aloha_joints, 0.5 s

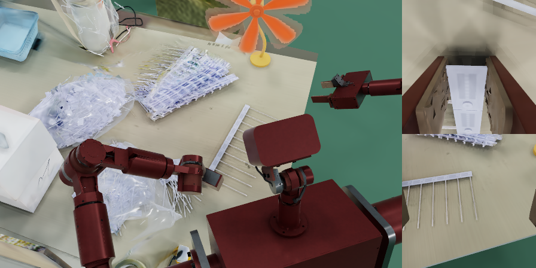R joints 25 17 -6 -104 107 34 -15, 481 -372 243, 59 55 -59, 63 -77 -9, 74. L joints -33 91 35 -102 -76 45 114, 387 55 17, 20 -20 -96, 70 72 0, 19. Camera -138 226 1161, 52 -16 -84, -29 -96 0
[-0.574, 1.582, 0.609, -1.779, -1.319, 0.794, 1.991, 0.25, 0.439, 0.296, -0.104, -1.823, 1.866, 0.587, -0.258, 1.00]

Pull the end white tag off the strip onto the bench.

[-0.574, 1.582, 0.609, -1.779, -1.319, 0.794, 1.991, 0.15, 0.261, 0.745, 0.310, -1.384, 1.408, 0.917, -0.364, 1.00]
